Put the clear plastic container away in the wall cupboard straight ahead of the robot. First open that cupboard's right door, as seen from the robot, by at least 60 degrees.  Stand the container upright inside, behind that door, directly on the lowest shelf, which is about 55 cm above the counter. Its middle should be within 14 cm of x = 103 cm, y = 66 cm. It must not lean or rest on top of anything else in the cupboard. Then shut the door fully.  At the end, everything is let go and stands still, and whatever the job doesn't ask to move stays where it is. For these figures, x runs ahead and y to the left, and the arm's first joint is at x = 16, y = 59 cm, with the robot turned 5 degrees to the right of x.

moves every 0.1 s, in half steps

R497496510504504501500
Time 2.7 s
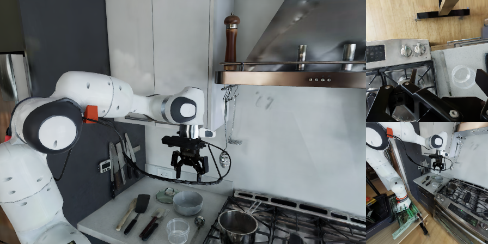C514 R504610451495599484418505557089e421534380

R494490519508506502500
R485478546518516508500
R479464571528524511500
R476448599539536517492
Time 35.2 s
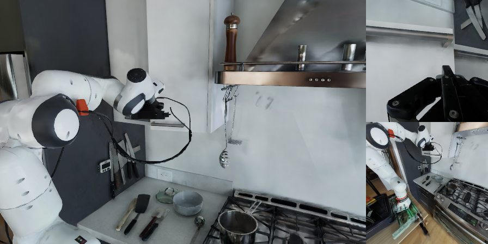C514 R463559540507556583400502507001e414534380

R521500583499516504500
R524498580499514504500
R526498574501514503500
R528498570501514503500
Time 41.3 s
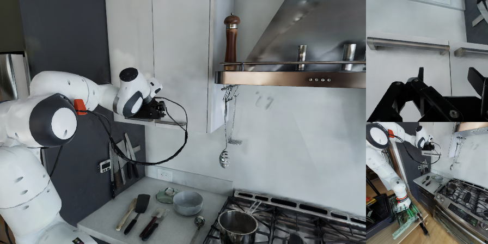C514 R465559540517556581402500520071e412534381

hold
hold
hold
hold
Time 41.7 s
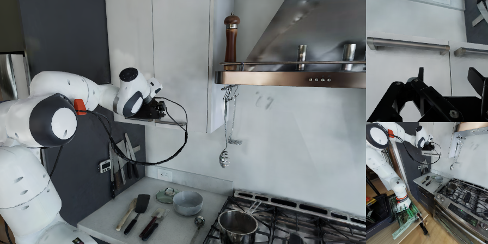C514 R465559540517556581402500520071e412534381

hold
hold
hold
hold
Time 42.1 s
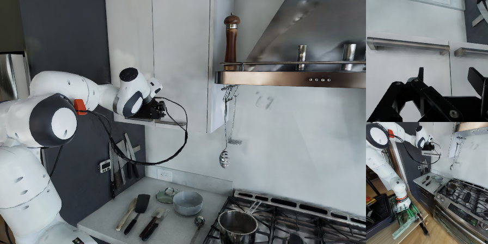C514 R465559540517556581402500520071e412534381

done
